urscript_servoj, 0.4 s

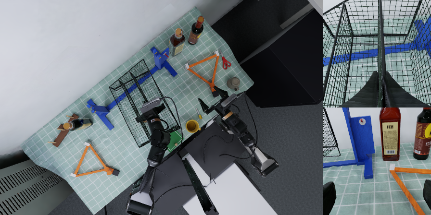R joints -3 -2 3 0 15 5, 185 -295 161, 97 0 -23, -2 -100 -8, 100. L joints -57 98 -82 43 47 -69, 340 -19 232, 71 -16 -68, -19 -98 4, 2. Camera 252 -44 1085, 3 -2 -100, -63 -78 0
servoj([-0.0542, -0.0312, 0.0472, 0.0020, 0.2613, 0.0793]) # right
rq_move(0) # right
servoj([-1.0006, 1.7110, -1.4264, 0.7429, 0.8234, -1.1970]) # left
rq_move(249) # left

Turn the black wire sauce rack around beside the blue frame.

servoj([-1.0396, 1.8502, -1.5482, 0.8962, 0.9788, -1.4272]) # left
rq_move(255) # left
